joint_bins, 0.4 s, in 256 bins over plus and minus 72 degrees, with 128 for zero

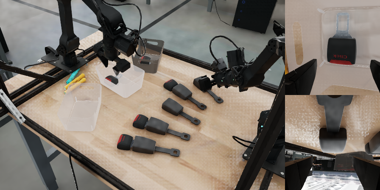R joints -41 94 26 32 -14 -9, 219 -147 55, 35 76 -55, -91 42 0, 67. L joints 0 97 67 -69 -6 -85, 11 204 83, 12 17 -98, -12 -98 -18, 61. Camera -647 -421 705, 62 44 -65, 58 -82 0

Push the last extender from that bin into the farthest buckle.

128 134 128 134 128 128 218 130 129 121 137 130 130 193
